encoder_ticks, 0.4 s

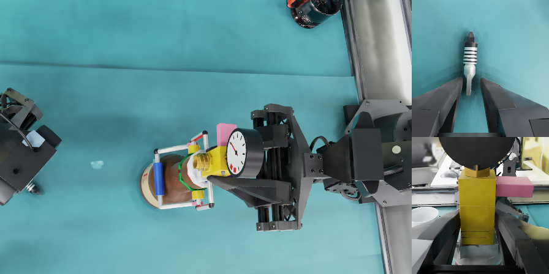R joints 10 3 52 18 -62 -10, -42 -19 212, 7 99 10, 100 -7 -1, 25. L joints 17 -6 62 -61 28 109, -14 199 14, -33 -38 -86, -76 65 1, 15. Camera -114 199 696, 19 -38 -90, -9 -92 37
2166,2081,2634,2254,1343,1929,25,2236,1981,2749,1355,2369,3290,15

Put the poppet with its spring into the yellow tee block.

2166,2081,2634,2254,1343,1929,0,2250,1978,2753,1356,2372,3300,15
